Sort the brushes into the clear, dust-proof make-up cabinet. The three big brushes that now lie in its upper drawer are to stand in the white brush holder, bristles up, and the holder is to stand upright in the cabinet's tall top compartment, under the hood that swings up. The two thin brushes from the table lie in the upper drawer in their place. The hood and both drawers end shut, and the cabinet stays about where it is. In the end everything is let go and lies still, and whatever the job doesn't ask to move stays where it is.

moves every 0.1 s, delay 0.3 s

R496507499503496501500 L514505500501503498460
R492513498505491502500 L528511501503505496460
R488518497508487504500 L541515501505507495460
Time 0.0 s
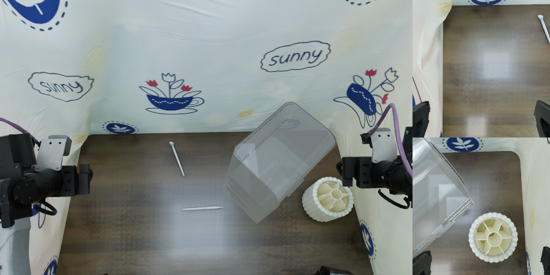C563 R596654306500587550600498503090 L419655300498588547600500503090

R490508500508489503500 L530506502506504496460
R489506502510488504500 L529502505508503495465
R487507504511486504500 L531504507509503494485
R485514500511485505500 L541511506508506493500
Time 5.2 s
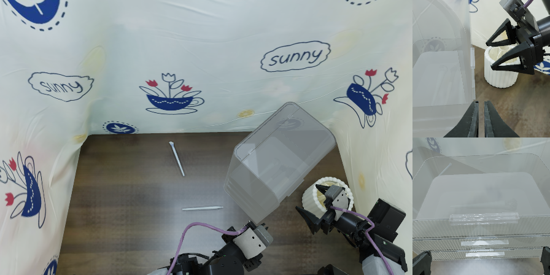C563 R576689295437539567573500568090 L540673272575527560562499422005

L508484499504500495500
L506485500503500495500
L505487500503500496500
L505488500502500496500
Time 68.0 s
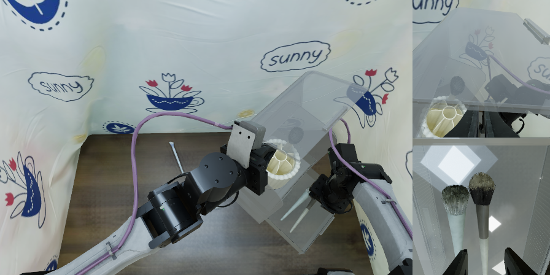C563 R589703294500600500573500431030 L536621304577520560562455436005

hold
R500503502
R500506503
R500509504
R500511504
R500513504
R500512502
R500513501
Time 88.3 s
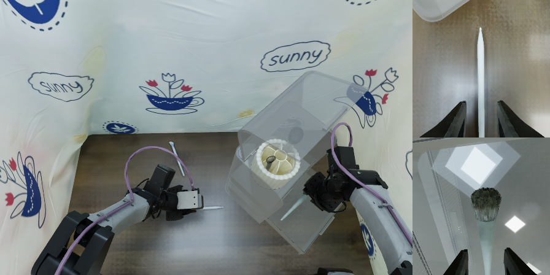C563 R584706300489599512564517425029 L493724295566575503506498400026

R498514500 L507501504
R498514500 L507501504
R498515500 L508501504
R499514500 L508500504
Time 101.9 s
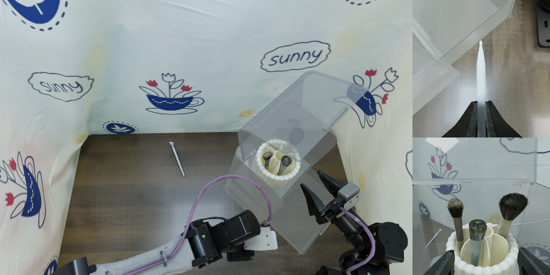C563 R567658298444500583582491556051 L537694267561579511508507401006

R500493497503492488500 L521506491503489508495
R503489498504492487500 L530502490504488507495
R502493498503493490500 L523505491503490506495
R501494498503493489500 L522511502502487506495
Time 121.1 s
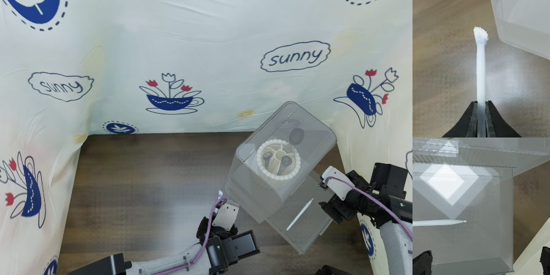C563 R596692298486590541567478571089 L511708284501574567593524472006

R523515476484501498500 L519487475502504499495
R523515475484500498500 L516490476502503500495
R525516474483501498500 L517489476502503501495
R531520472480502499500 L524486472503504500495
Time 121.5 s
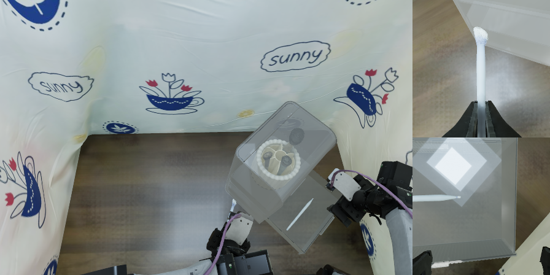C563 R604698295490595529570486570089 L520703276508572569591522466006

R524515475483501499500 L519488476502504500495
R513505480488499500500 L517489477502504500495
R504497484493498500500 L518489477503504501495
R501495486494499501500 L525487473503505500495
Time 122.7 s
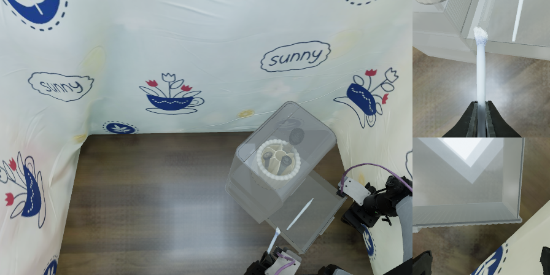C563 R615706288494599510571497570089 L546695256523569568584521449006

L535498508496510497495
L533500515495509497495
L533501519494510496495
L539501524493511495495
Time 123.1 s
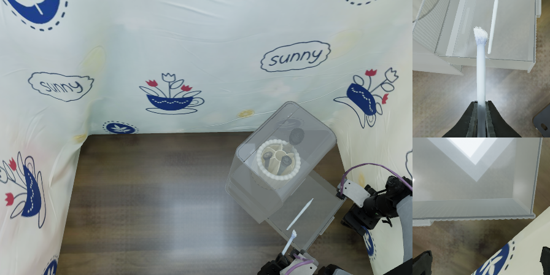C563 R614706286492599507571500571089 L555694257530570565579521442006

L531501519494509495495
L532501519494509495495
L534501518494510494495
L540500523493511493495
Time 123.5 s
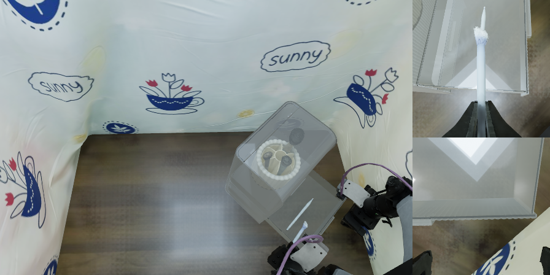C563 R614706286492599507571501571089 L563696264535572560575517436006

L531500518494509494495
L529501521494509495495
L531502520493510495495
L538502523493512494495
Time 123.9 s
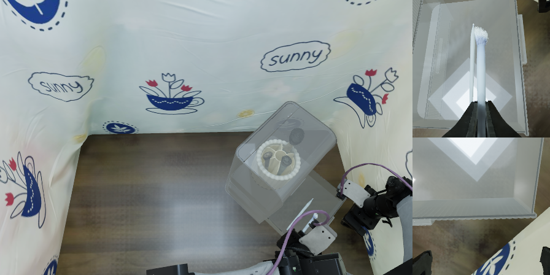C563 R614706286492599507571501571089 L572697272541574554571512430006

L526504516494509496495
L515517510495508498495
L508524501495507499495
L510526499496506498495
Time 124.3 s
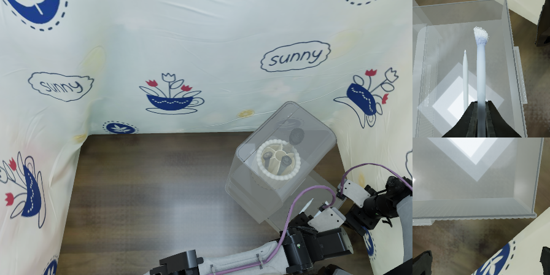C563 R614706286492599507571501571089 L582698281548573548566505425006

L511522498497505497495
L511520498498503497495
L509516498498502496495
L508513499498502496495
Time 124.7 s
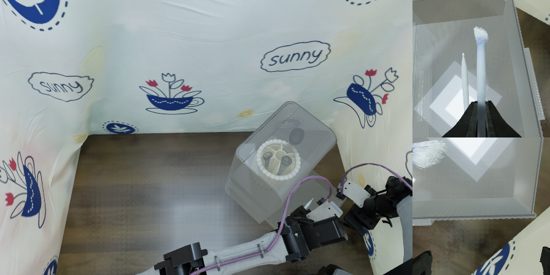C563 R614706286492599507571501571089 L583705284549575544563504423006

L507512499498502496495
L507510499498502496495
L507510499499502496495
L506510499499501497495
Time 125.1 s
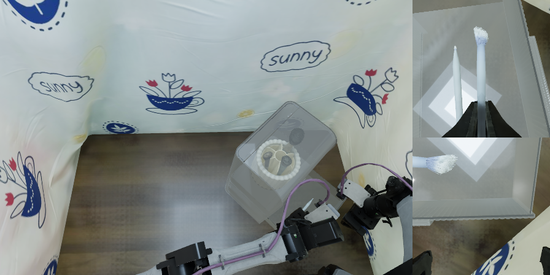C563 R615705286493599507571500571089 L583710283549576543562504422006

L506511500499501497495
L506508500499501497495
L505506499498501497495
L505504499498501497495
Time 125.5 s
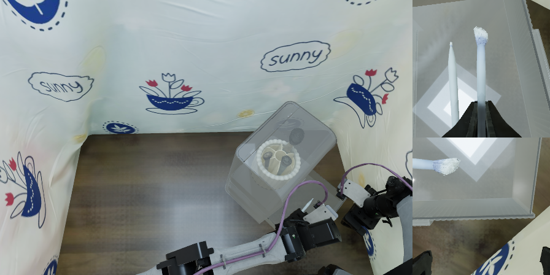C563 R615705286493599507571500571089 L584713283550576542562503422006

L504503499498501497495
L504503499498501497495
L504503499498501497495
L504500500
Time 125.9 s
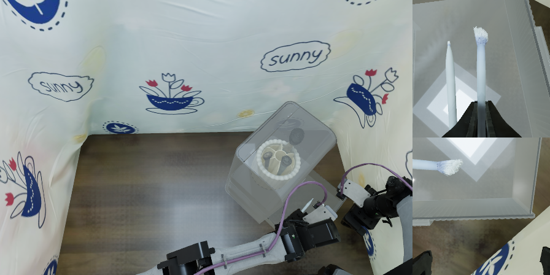C563 R615705286493599507571500571089 L584714283550575543562503422006

L503499500
hold
hold
hold
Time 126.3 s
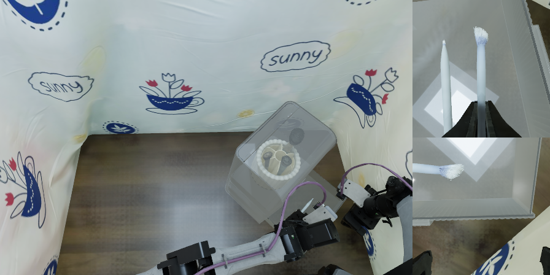C563 R615705286493599507571500571089 L585715283552575541561501421006

hold
hold
L500499500500500500514
L500499500500500500513
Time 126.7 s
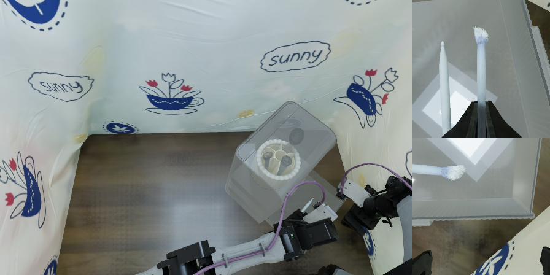C563 R615705286493599507571500571089 L585715283553575541561500421006

L500499500500500500510
hold
hold
hold
hold
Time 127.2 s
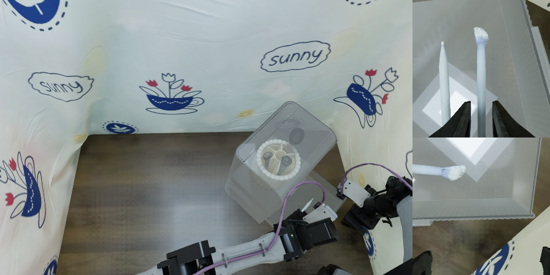C563 R615705286493599507571500571089 L585715283553575541561500421018

hold
L500484500
L500469500
L500462500
R489504490 L495458497500501501500
R479507480 L487463492499501504500
R470510471 L482462489498502506500
R477506480 L486460490499502503500
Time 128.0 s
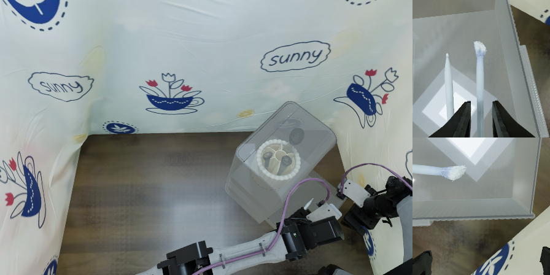C563 R614706286493599507571500571089 L586709283553574541561500421018

R476506486 L480460482498504503500
R474507488500501501500 L471466474497506504500
R468509484 L463472468496507507500
R477506489 L474476474497506505500
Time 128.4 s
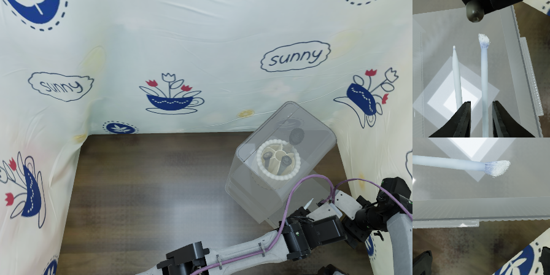C563 R608708279493599508570499571089 L582706282548579539561502420018

R482503500501502502500 L476479471497507505500
R485502508501503503500 L472485467496508507500
R482502513502502504500 L461488463495509510500
R487502511502502503500 L472482470497508506500
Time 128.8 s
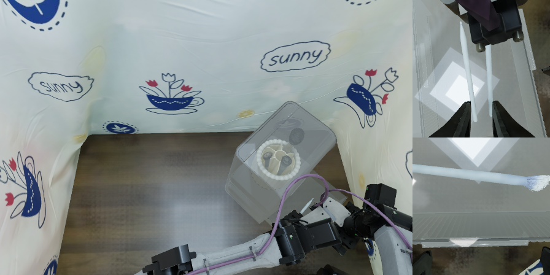C563 R600710275493599509570499572089 L573701277544583534558502419018

R487503513505502506500 L471480472497508505500
R485503515508501510500 L468482472497508505500
R481503519511500512500 L459486469496508508500
R484502517510500510500 L470485474497507506500
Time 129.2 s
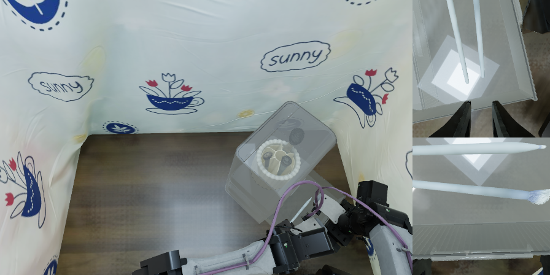C563 R596710277491599511571499571089 L565701269538588528554503416018

R484501517511500511500 L469484476497507505540
R485500518513500512500 L464487477497507506540
R483499519515499514500 L453490475496507508540
R487498516512499511500 L467487479497506505533
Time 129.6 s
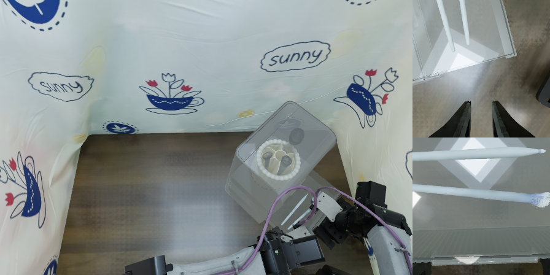C563 R593711280483597517571500570089 L555700263534591522550503413027

R486497517513499511500 L466486480497506504524
R485497518514499512500 L463489481497506504508
R483497520516499513500 L452492480497506506500
R487496517513499510500 L466489484498505504500
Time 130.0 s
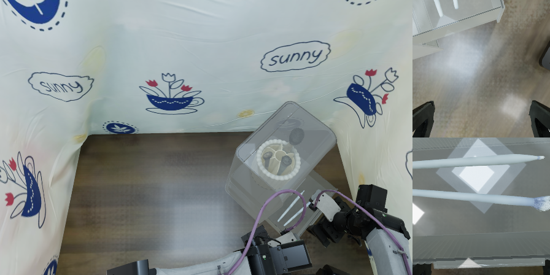C563 R589712283473593525572502570089 L545700258528594518547503412085

R487495518514498511500 L466488486498505503500
R487495519515499512500 L462491487498505503500
R485495521517499514500 L451494486497504505500
R488495518514499510500 L464490489498504503500
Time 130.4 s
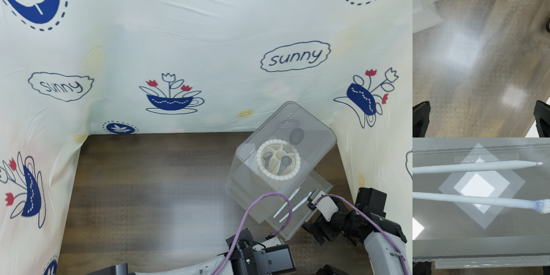C563 R586713286465587534571502570089 L534699255524596514545502411089

R487493519514499511500 L465490491498503503500
R487493520515499512500 L461494491498503504500
R485494521517500514500 L450497491498503506500
R489493518514500511500 L461494494498503504500
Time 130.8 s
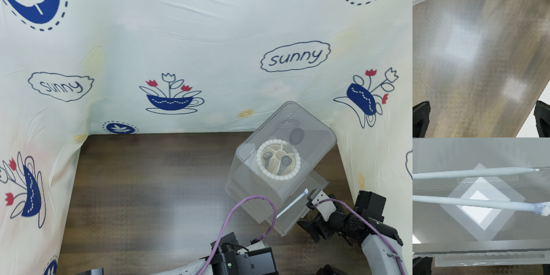C563 R583713289456580542571502570089 L523699252521597512543501410089

R489493519514500511500 L462493495498503504500
R488492520515499512500 L458495494498503504500
R486493521516499514500 L448498492497503506500
R489492518513499511500 L459496493498503505500
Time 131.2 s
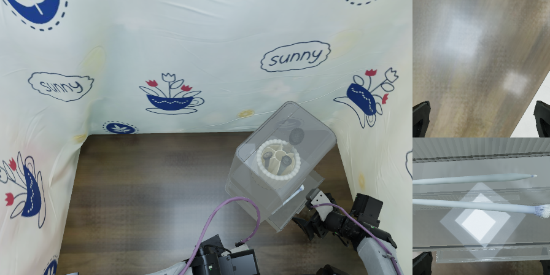C563 R579714292449570550571501570089 L512699250518598510542501409089

R489490520513499509500 L461495493498503505500
R488489521513499508500 L457498493498503506500
R486490521513499508500 L450500493497503507500
R488490518511499506500 L458498493497503505500
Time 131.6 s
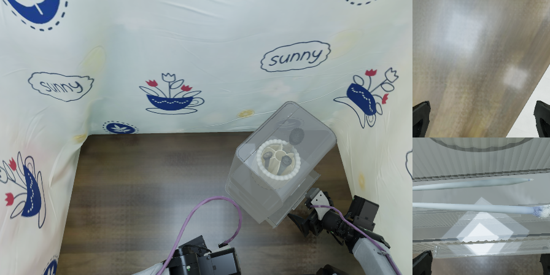C563 R576714295443560556572503569089 L501698249516598508542501409089

R491490516509499505500 L464497493498503505500
R492490515507499503500 L468500493498503505500
R493491513506499503500 L468500493498503506500
R493492511505499502500 L470499494498502505500
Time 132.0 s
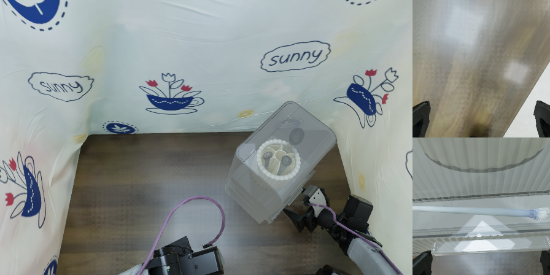C563 R573714299440552560572503570089 L490698248513599507542501409089

R494493509505500502500 L474499494498503504500
R495494508504499501500 L477499494498503504500
R496495507504499501500 L479499494498503504500
R496496507503499500500 L480499495498502504500
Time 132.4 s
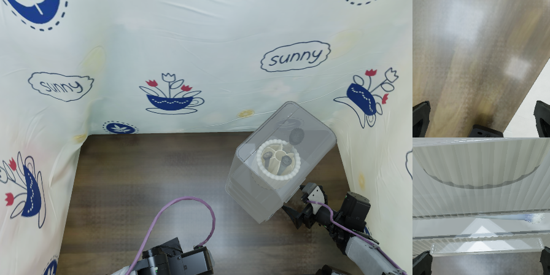C563 R572713301438549562572502570089 L484698248510599506541501409089

R496496507503499500500 L479500495498502504500
R495495507504499500500 L479500495498502504500
R496496506503500500500 L483499494498502503500
R497496506503500500500 L486499495498502503500
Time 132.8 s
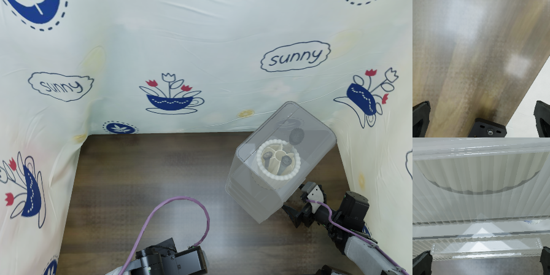C563 R571713302438548562572502570089 L481698247509599505541501409089

R498497505 L489499495498502503500
R499497504 L489499495499502503500
R499498504 L490499495499502503500
R499498504 L490499495499502503500
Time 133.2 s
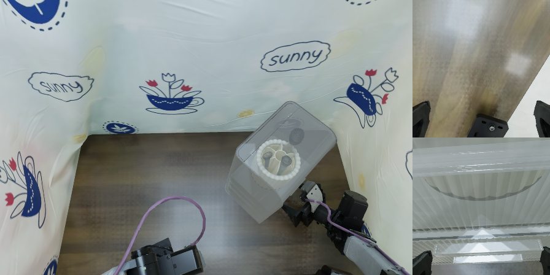C563 R570712302437547562571502570089 L479698247509600505541501409089

R499498503 L491499496499502502500
R499499503 L494500497
R500499502 L497500498
hold
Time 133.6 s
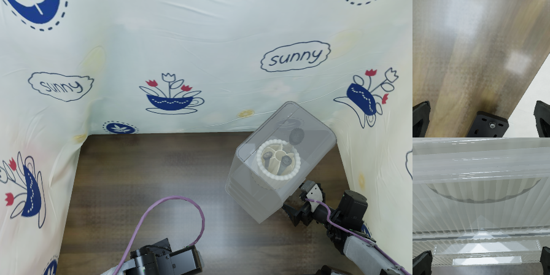C563 R570712303437546563571502570089 L477698247507600504540501408089

hold
hold
R507489494
R514479487
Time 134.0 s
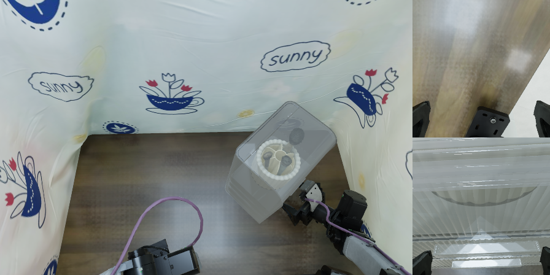C563 R570712303437546563571501570089 L476698246506600503539501408089

R518469481499500499500
R518466476498498500500
R512471469494495502500
R509474464492494504500
R499484469493494505500
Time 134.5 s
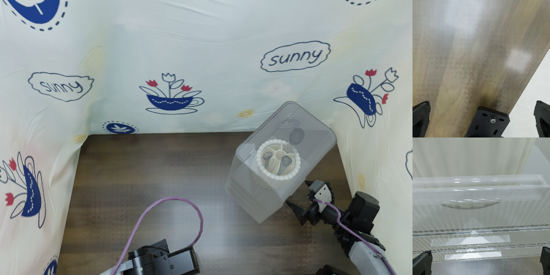C563 R576704303442545568574495567089 L476698246506600503539500408089

R491491476495494506500
R486497481496494506500
R489496487497496506500
R492494492499497505500
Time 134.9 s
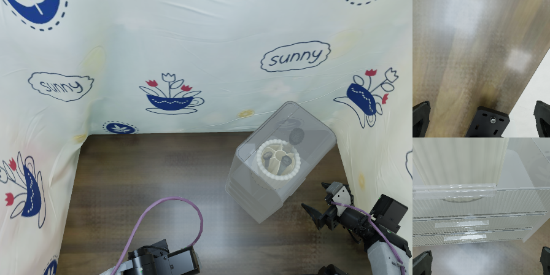C563 R583697298443548567574495567089 L476698246506600503539500408089

R494493494500498504500
R496493496500499503500
R498495497
R499497499
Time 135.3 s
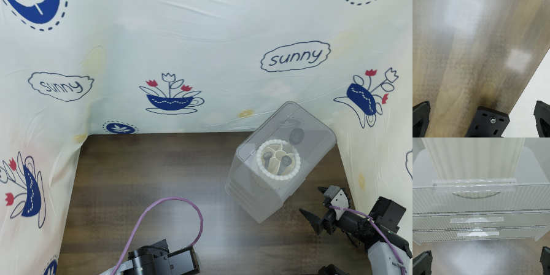C563 R581697295440549563571498570089 L476698246506600503539500408089

hold
hold
hold
hold
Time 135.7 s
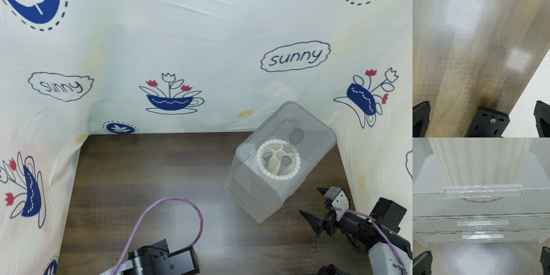C563 R580696294438547563571499571089 L476698246506600503539500408089

hold
hold
hold
hold
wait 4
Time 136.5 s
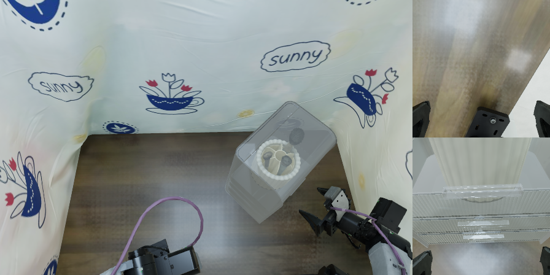C563 R580696294438547563571500570089 L476698246506600503539500408089

hold
hold
hold
hold
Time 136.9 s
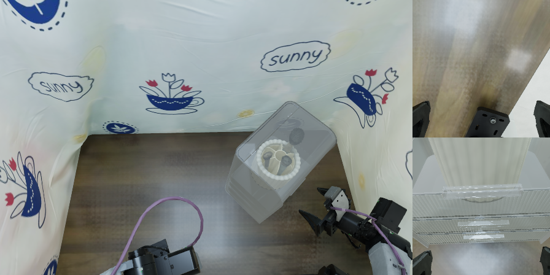C563 R580696294438547563571500570089 L476698246506600503539500408089

done
